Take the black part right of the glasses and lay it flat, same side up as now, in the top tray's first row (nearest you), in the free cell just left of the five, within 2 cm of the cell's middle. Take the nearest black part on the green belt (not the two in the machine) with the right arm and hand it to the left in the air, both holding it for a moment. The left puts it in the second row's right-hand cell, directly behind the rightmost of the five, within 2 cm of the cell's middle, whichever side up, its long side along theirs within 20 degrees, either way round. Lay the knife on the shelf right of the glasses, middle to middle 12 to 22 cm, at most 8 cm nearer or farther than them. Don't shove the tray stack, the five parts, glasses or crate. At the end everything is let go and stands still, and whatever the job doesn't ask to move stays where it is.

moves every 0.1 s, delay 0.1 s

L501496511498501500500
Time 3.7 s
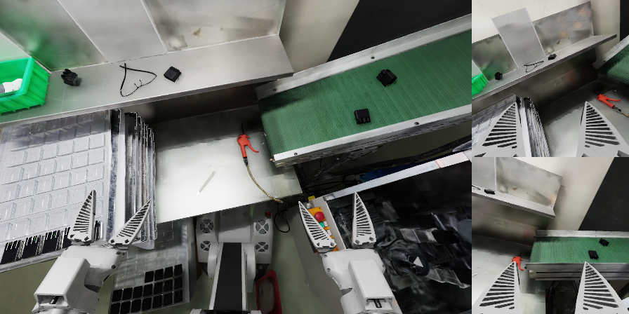C568 R555611264499536593595470513119e532574102 L426608265500535594594531488119e373547125

L502492521496502499500
L506482537495504499491
L508477548494505498491
L508468560494507499488
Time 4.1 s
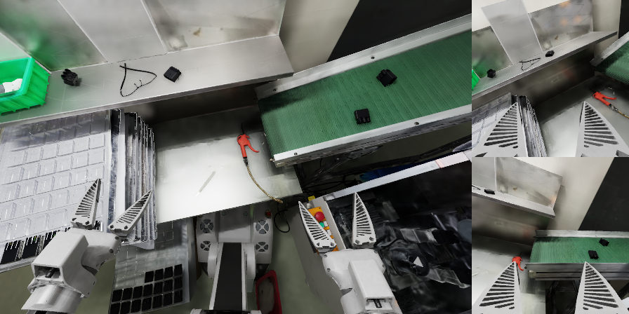C568 R555611264499536593595470513119e532574102 L427607274504543590595527483112e371553134

L505465568493507500493
L504462576493507500488e475459602
L502459580492508500492e484429597
L499460579493507501489
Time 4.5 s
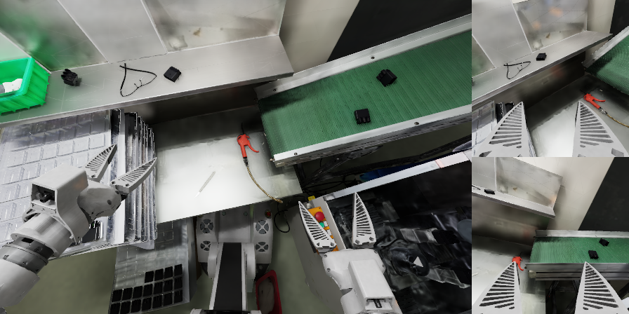C568 R555611264499536593595470513119e532574102 L432600296515555582594519470095e364551163

L500465574494506501493
L499471573493505501489
L505466583492507498494e515534600
L515462602490510496492e527529620
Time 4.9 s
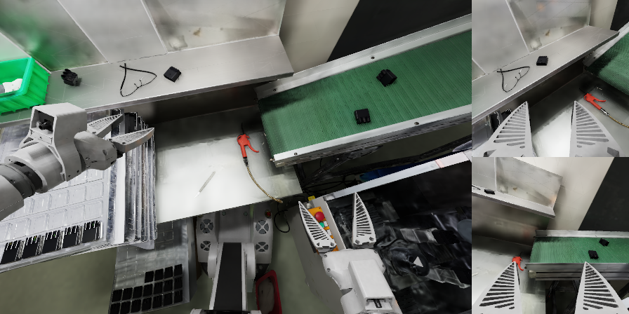C568 R555611264499536593595470513119e532574102 L429598314518563575592516465080e365534185

L528465616487514496495e542508638
L539471624485518497493e557480648
L544478627483519498500e574450652
L545486620483518500500e585434642
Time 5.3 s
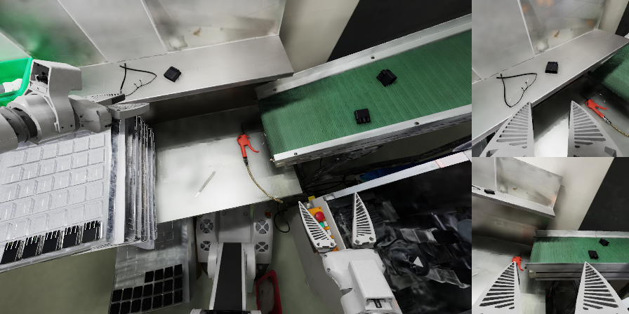C568 R555611264499536593595470513119e532574102 L426599335526567570592505461070e369543204

L540490610485515503500e597424628
L529489587490511506500e588431598
L519486565496508507500e573445567
L510479540500504505500e546464535
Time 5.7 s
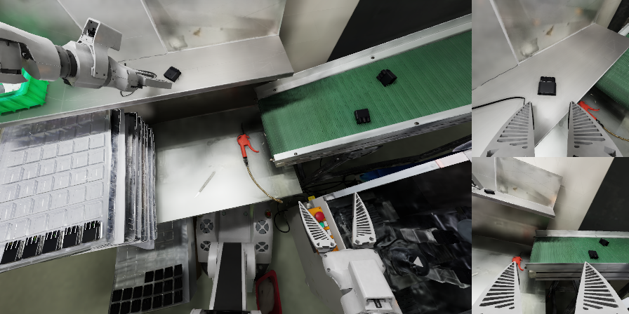C568 R555611264499536593595470513119e532574102 L436606361535576555586497449069e387534234

L507478518
L502492504
hold
hold
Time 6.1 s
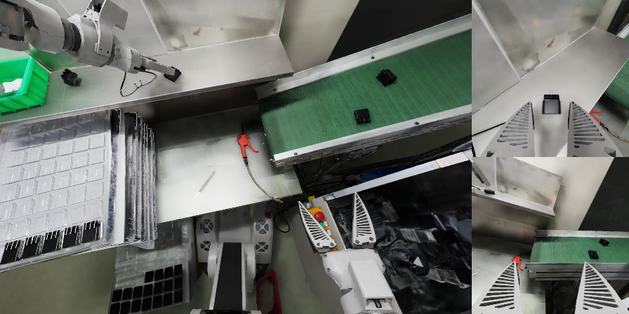C568 R555611264499536593595470513119e532574102 L439601368534577554585499447069e398526242

L503505505500501501494
L508509509500502500494
L510514509500502500495
L507517507
L504518503
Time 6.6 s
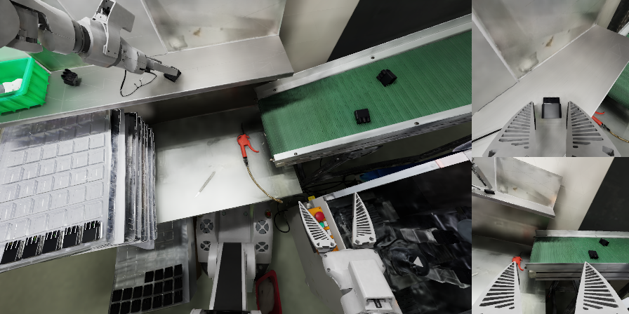C568 R555611264499536593595470513119e532574102 L441604371535577554584500446062e401526244

L502519501
L500512501500500500494
L500506500500500500494
L499502500500500500488
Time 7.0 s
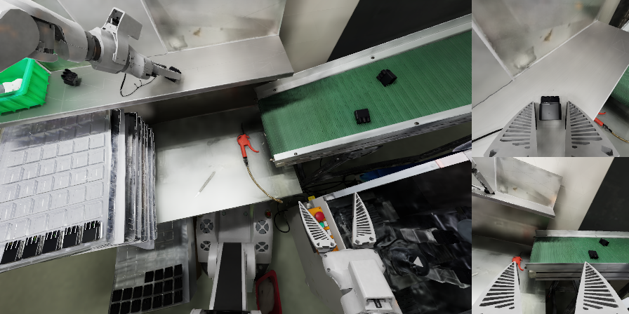C568 R555611264499536593595470513119e532574102 L442609372535577554584499446056e403528245

L499502500500500500488
L500501500500500500488
L500501500500500500488
L499501500500500500488
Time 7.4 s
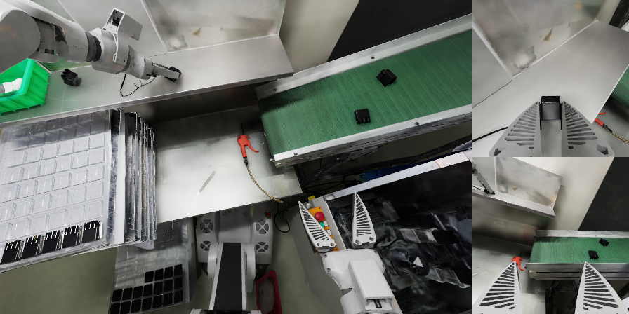C568 R555611264499536593595470513119e532574102 L442610372535577554584499446039e403528245

L499501500500500500488
L500501500500500500494
L500501499500500500494
L500501499500500500494
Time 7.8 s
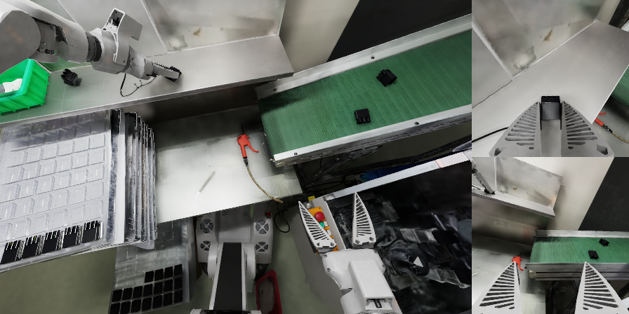C568 R555611264499536593595470513119e532574102 L442610372535576554584499446038e403529245

L499501500500500500504
hold
hold
hold
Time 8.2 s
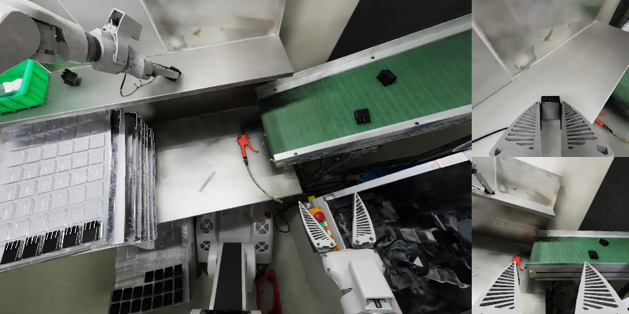C568 R555611264499536593595470513119e532574102 L442610372536576554584499445038e403528245

L500489499
L500477498
L498456494
L495442490501499500500
L479458473501496500500
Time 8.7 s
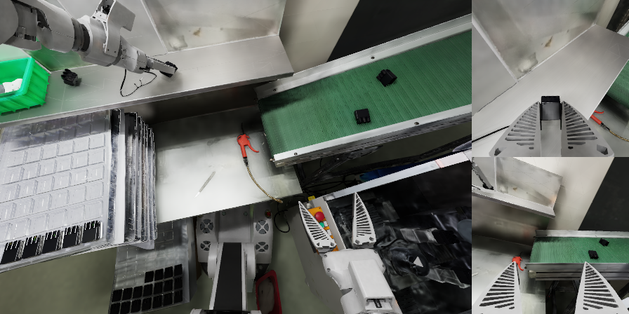C568 R555611264499536593595470513119e532574102 L440600370535577554584500446038e399526242

L463482458501493500500
L449509446499492501500
L448519443498492501500
L448522443498491501500
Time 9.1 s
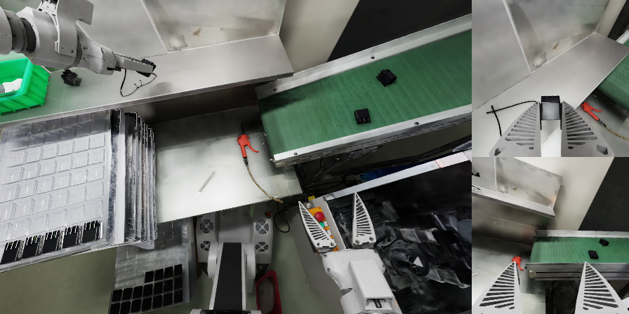C568 R555611264499536593595470513119e532574102 L428591355531575558589500453038e382528228

L448522443498491501500
L449523443498492501500
L449522444499492501500e477485434
L448520445499491501500e485476433
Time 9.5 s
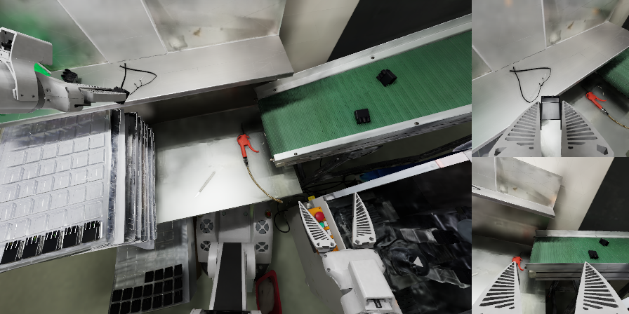C568 R555611264499536593595470513119e532574102 L410597334524576561593499464038e368532207

L446517445499490501500
L449526442498491502500
L450541429495491500500e492566440
L435549414494488500500e493576427
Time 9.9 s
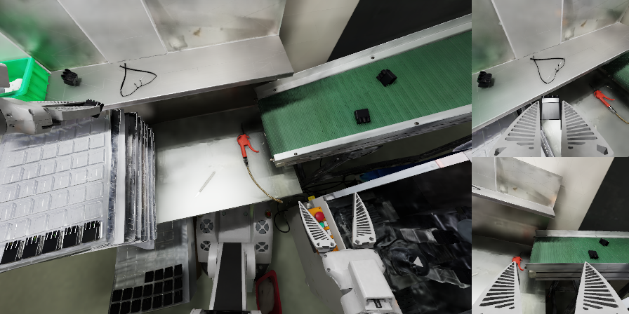C568 R555611264499536593595470513119e532574102 L397595323519573566596502471038e364531188

L418552401494484499500e495574412
L404554392494481499500e500563400
L396555387493480499500e505548394
L399555387493480500500e511529395
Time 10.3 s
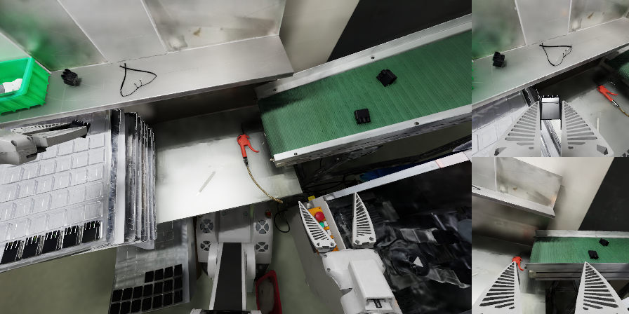C568 R555611264499536593595470513119e532574102 L388600310516572567597501476038e363546176

L414553395493483500500e515511404
L433546410494487500500e517497420
L451538429496490499500
L458528442498492499500
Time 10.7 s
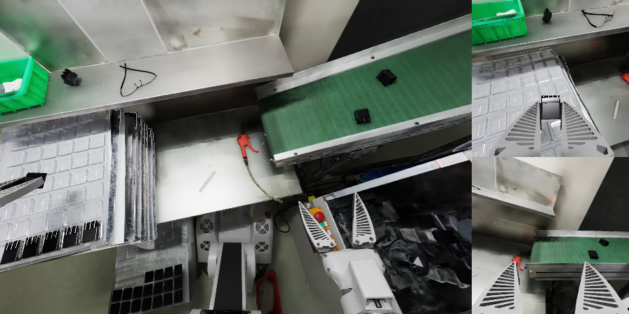C568 R555611264499536593595470513119e532574102 L353616273501576565600501498038e368552140

L457523445499492499500e517485457
L456522446500491499500e517484461
L453523444499491500500
L453522445500491500500
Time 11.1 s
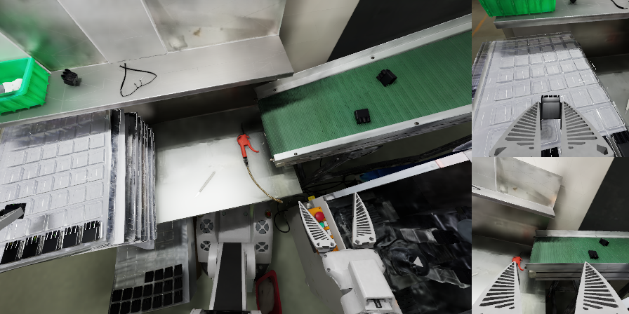C568 R555611264499536593595470513119e532574102 L336625253494576564600500509038e374548124

L453520447500491500500
L456519450500492500500
L460517453500492500500
L470513465500494500500
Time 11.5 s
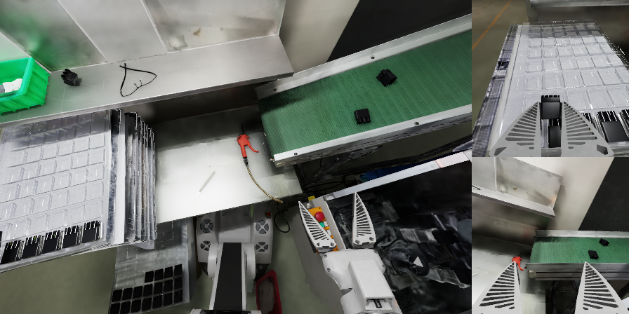C568 R555611264499536593595470513119e532574102 L318632233487576563598500520038e379546116

L479509476500496500500
L489503489
L496500496
L499499500
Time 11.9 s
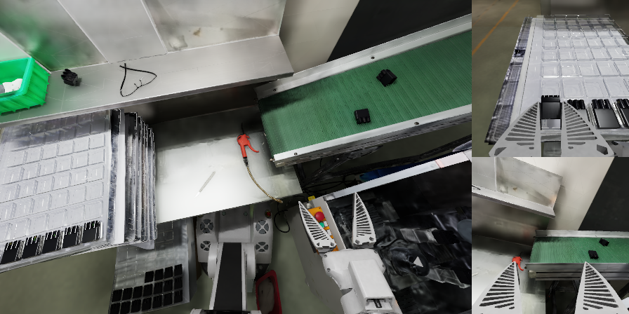C568 R555611264499536593595470513119e532574102 L311636225484577562597500525038e381546114

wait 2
L500506498
L501512496
L501514497
L500512499
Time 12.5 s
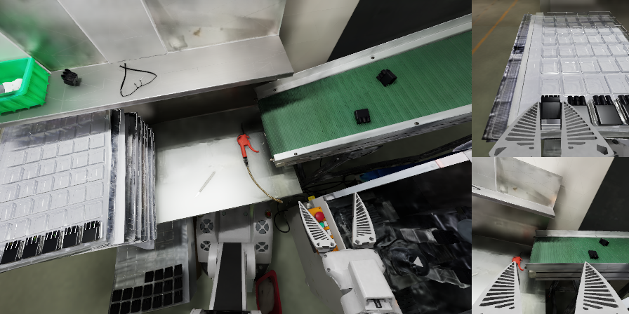C568 R555611264499536593595470513119e532574102 L312639224484577562597500525038e381547114

L499510500
L499509500
L498508501
L498508501
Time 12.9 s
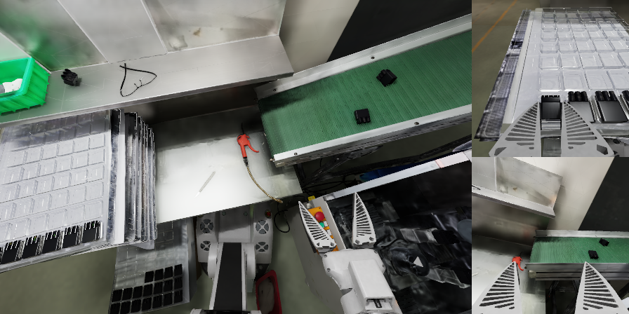C568 R555611264499536593595470513119e532574102 L312644223484577562597500525038e381548114

L498504501501499500514
L499501501500500500511
L500501500500500500507
Le502504499
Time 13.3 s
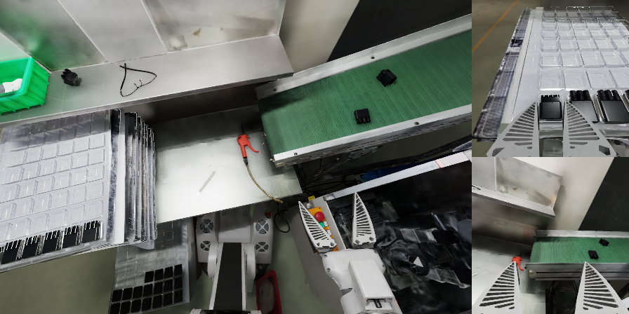C568 R555611264499536593595470513119e532574102 L312645224484576563597499525047e381549115

hold
hold
hold
hold
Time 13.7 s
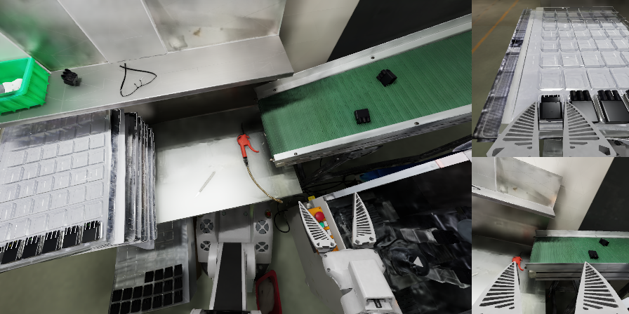C568 R555611264499536593595470513119e532575103 L312645224484576563597500525047e382550114

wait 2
R508500510499501500500 L501488497
R516501521 L502476493
R528498537498503498489 L509458496500502500500
R534498548498504498489 L515448501500503500500
R540496557498504498485 L538459511502511503500
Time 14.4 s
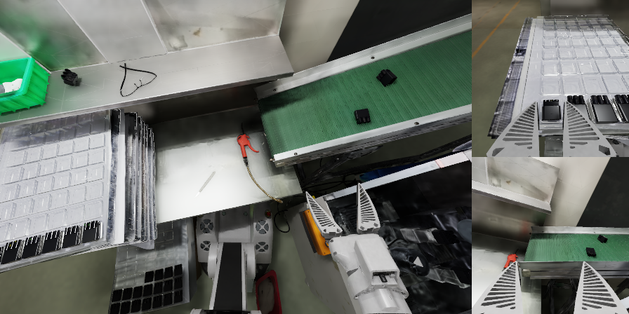C568 R563613273502540591595470511110e536589115 L312632223484576563597501524047e384546111

R543497561498504499492 L559476518503518505500
R545497563498504498489 L568485522504521506505e520505484
R545498562497504498494 L568489523504521507505e518511487
R546501561497505497491 L569489526505521506505
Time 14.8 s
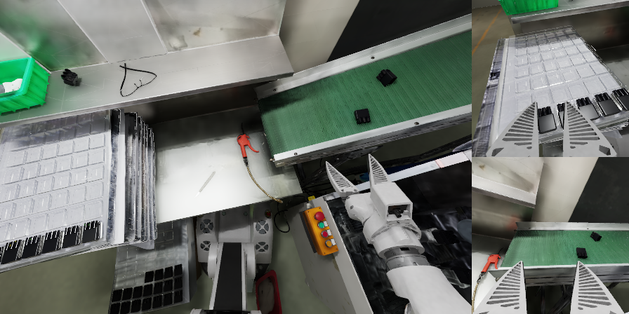C568 R580616294507545589595469508094e550610147 L334623229494573569600507501050e389542106

R548503560497505497495 L569488527505521506500
R547509558497505498494 L569489525505521507500
R546512557497505498500 L569489524505521507500e505510498
R545515556496504498500 L570489524505522506505e501513502
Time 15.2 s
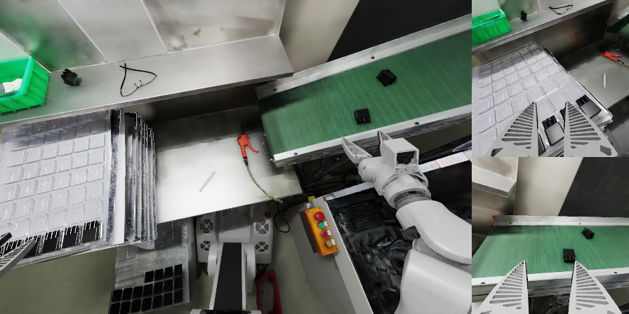C568 R599621316515550585594466503086e561612175 L361619239509568573595517473052e392544104

R543517555496504498500 L570487527505522506505
R540519551498504498492e503486551 L569487527505521507505
R534521548498503499492e499485546 L571487527505522507500
R521520535499501499485 L570488526505522507500e480509519
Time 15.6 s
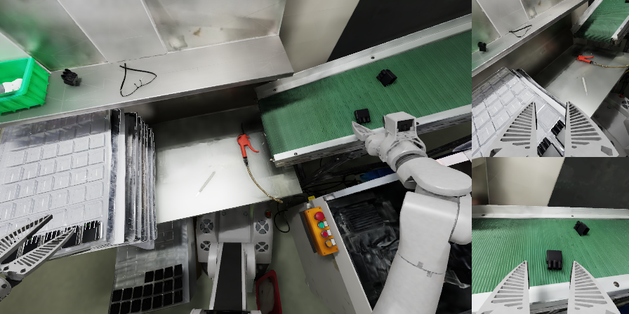C568 R615630336521555581593464500079e565608194 L388615249524565572581527448057e390547106

R512515525500500499489 L570488526505522507500e476511525
R504508512501500500495 L571486527505522507505
R499501506 L570487526505523507505
R498499502 L570488526505522507505
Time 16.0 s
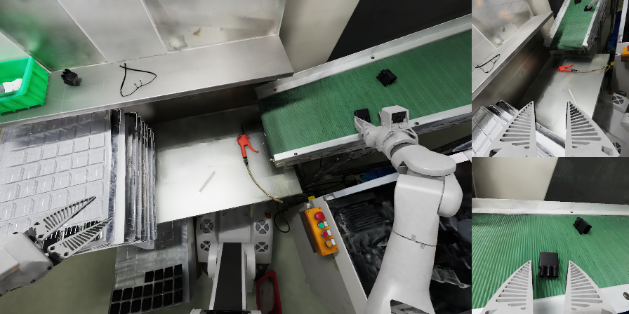C568 R620636343522555581593463500065e565605202 L416611258539564566560537429060e380549117

L570488526506522507500
L566488524505521507500
L561489523505520507500
L545491518504515506500
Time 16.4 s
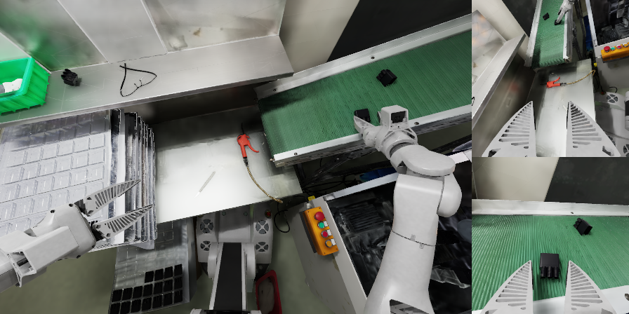C568 R620636344522555581593464500065e564605202 L442607268552564557534546418063e368548138

L532492513503511504500
L515496507501505502500
L505498503
hold
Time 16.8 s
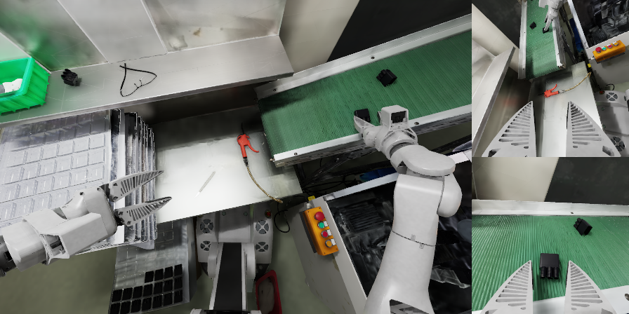C568 R620636344522555581593464500065e564605202 L453605272555564553521550416063e363545152

hold
hold
R503505502499499500495
R506510504499497499495
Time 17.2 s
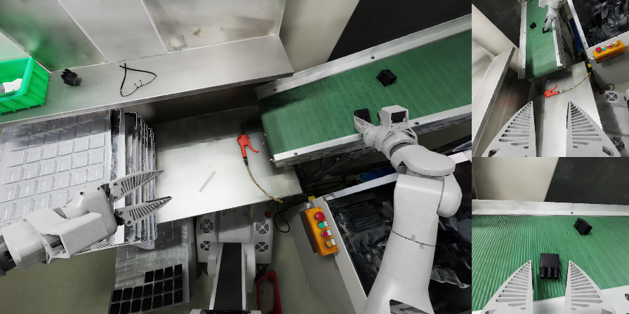C568 R620636344521555581593464500064e564605202 L453605272555564553521550416063e363545153

R507512504
R506513504
R504512504
R504510504
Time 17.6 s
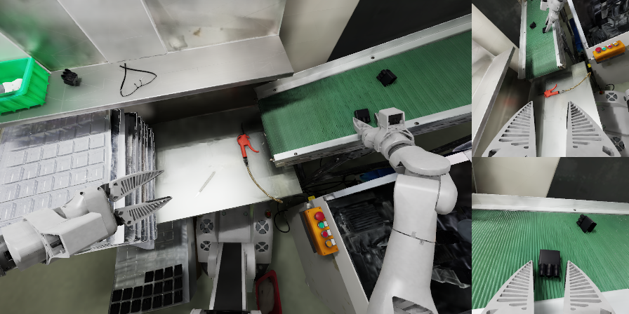C568 R622641345520555581593463502060e566604203 L453605272555564553521550416063e363545153

R502506502500500500493
R500502501500500500493
R500500500500500500486
R500500500500500500486
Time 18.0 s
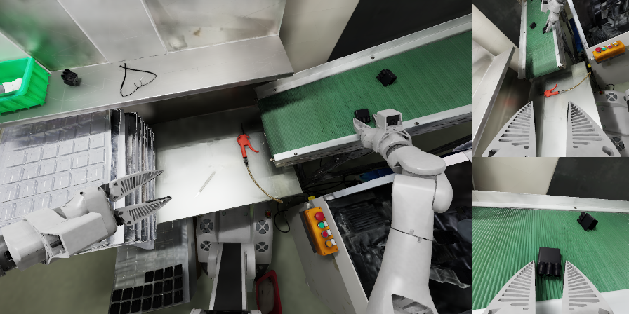C568 R623643346520555581593463502053e566604203 L453605272555564553521550416063e363545153

R500500500500500500486
R500500500500500500486
R500500500500500500493
R500500500500500500493
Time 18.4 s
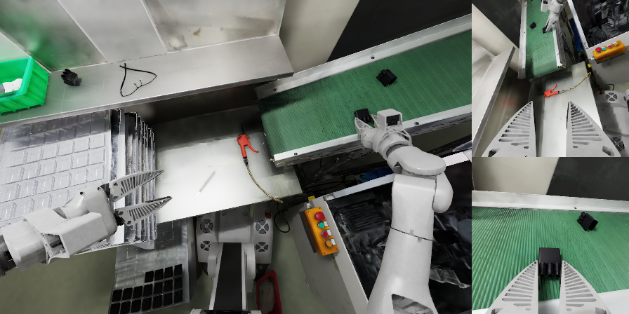C568 R623643346520555581593463502041e566604203 L453605272555564553521550416063e363545153

R500500500500500500493
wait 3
R498488499
R497476497
R490457493500498500490
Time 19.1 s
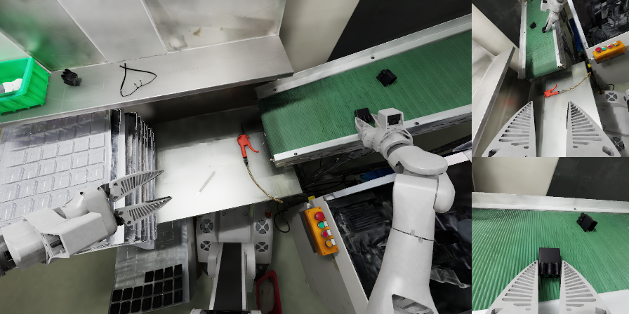C568 R622641346520555581593464502041e566604203 L453605272555564553521550416063e363545153

R485445490500496499490
R465457481501489498490
R447476473501482498490
R436494468501478498490
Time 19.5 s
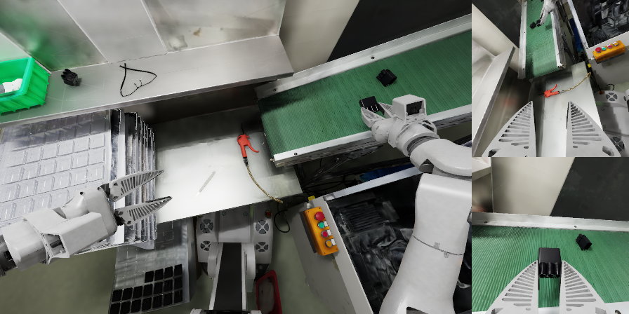C568 R611622342511553584592463512041e571604199 L453605272555564553521550416063e363545153

R436496468502477497490
R434500467501477498490
R434500467501477498490
R434499467502477498490
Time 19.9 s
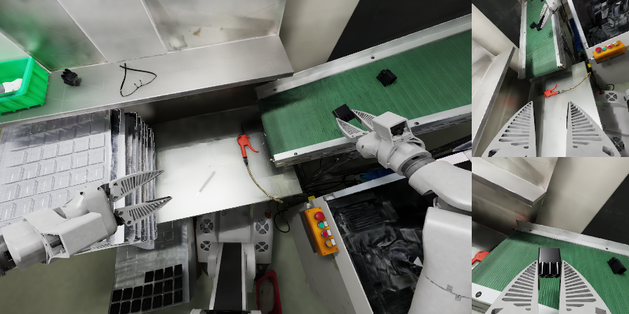C568 R585619330485551585584461538041e574607184 L453605272555564553521550416063e363545153

R434498467502477498490
R434498468502477498490
R434497468502476497490
R433498468502476497490
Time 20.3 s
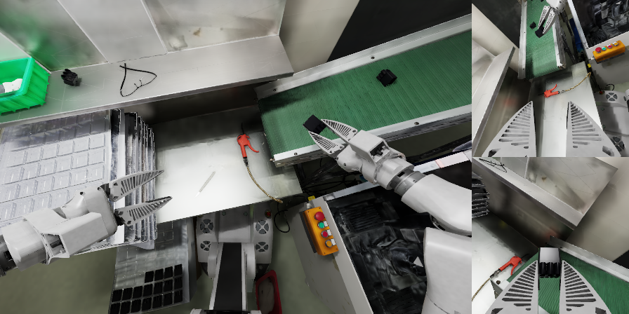C568 R559617319460548578567457561041e577608176 L453605272555564553521550416063e363545153

R431498468502476498490
R432497468502477498490e517492498
R433496468502477498490e520490503
R436497468502476497490
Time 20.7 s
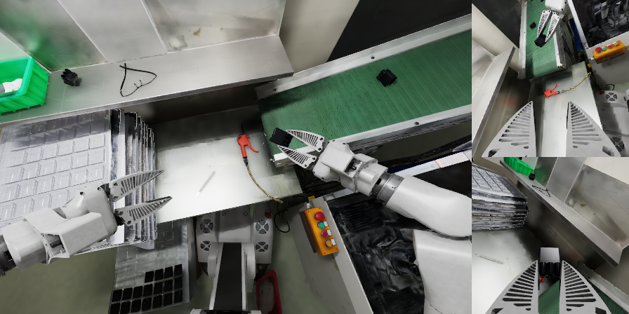C568 R531615306437547562543454578041e580606174 L453605272555564553521550416063e363545153

R436495469503476498490
R437493472503477498490
R436493472503477498490e513488528
R436493474503478498490e514486533
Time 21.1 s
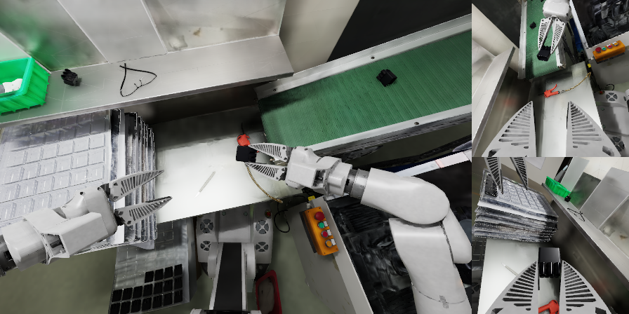C568 R504614293421546540514451586041e583604181 L453605272556564553521550416063e363545153

R441496477504479497490
R443496481504481498490
R444497483504482499490e490493538
R457498489503488499490e496491530
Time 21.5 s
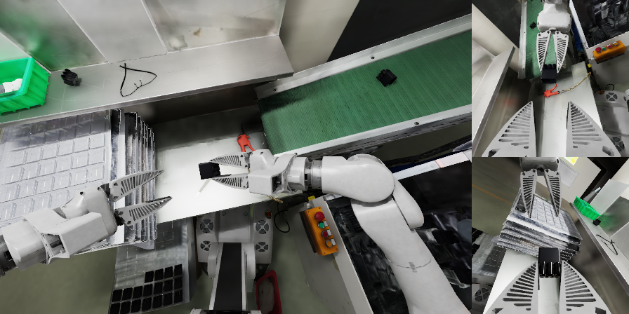C568 R478614282413547516488449585040e583601193 L453605272556564553521550416063e363545153

R473498497502493499490
R488500500501497499490
R496500500
R500502499
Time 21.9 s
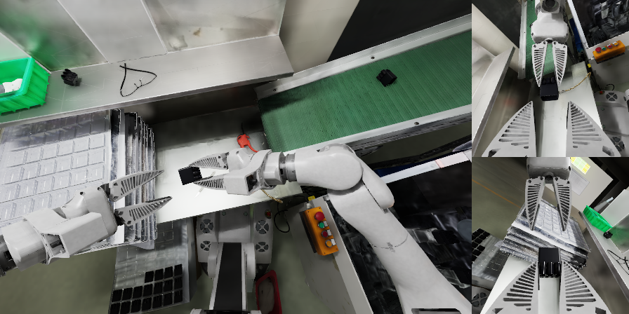C568 R469613281412547510480447582040e581599201 L453605272556564553521550416063e363545153

R500503498
R500503498
R500503498
R500502498
R500502499
hold
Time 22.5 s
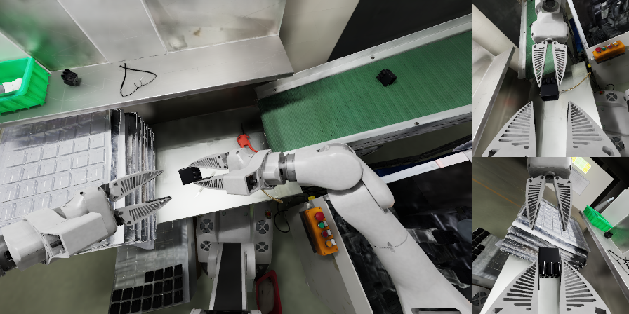C568 R469613281413548510480447582040e581599201 L453605272556564553521550416063e363544154

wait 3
L508505506
L515510511499499501500
L519513514
L519514516499499502500
L515512514
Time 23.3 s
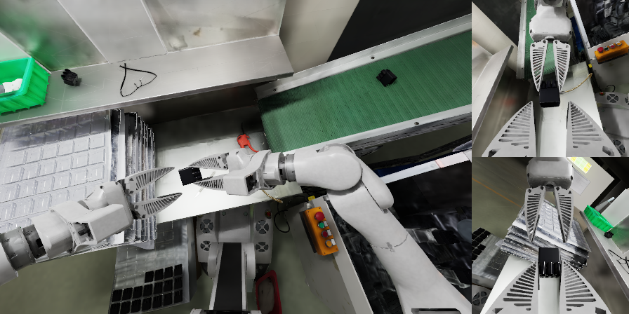C568 R469613280413548510480447582040e581599201 L459610276555565552523549416063e362542162

L512509512
L507505507501501501493e501500513
L503500503501501501493e500504504
L499494504502500501486
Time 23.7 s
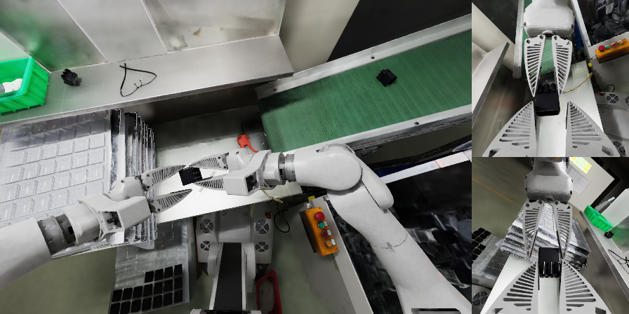C568 R469614280413548509480447582040e581599201 L463614279554567552522548415058e363538172

L500497501501500500486
L500499500500500500486
L500498501501500500486
L500499501501500500493
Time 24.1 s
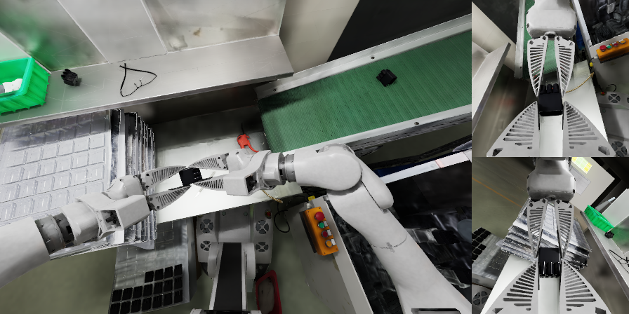C568 R469614280413548509479447582040e581599201 L463614279553566552522549415046e363539172

L500499500500500500493
L500499500500500500493
hold
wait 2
R500500500500500500524
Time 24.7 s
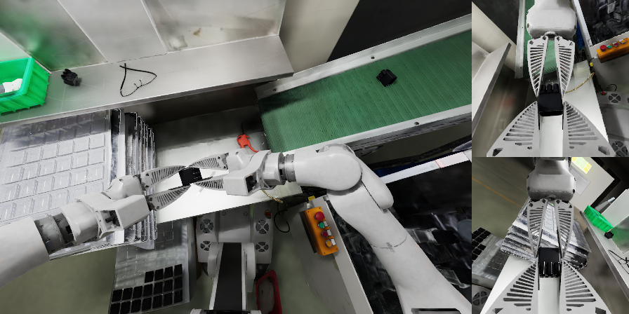C568 R469614280413548509480447582040e581599201 L463613279553566552522549416046e363539171

R501500500500500500524
R501500500500500500518
Re507495502
Re507495503
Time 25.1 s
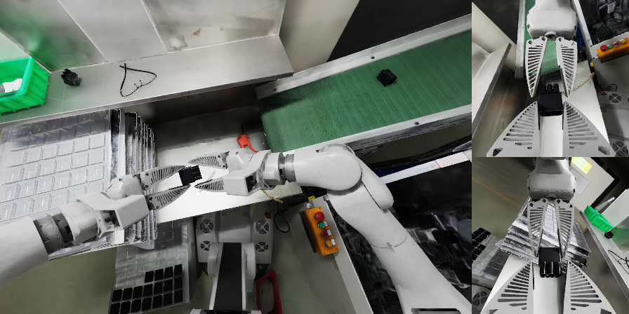C568 R469614280413548509480447582062e581599201 L463613280553566553522549416046e363539171

hold
R499498499
R499499499
hold
hold
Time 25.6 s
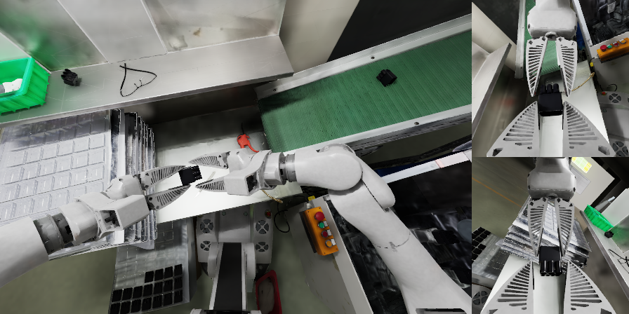C568 R469614281413548510480447582062e583598201 L463613280553566553522549416046e363539171

hold
hold
R512498502 L488500497499497499490
R524497504 L476499494499494498490
R546497511 L456500489498488496490
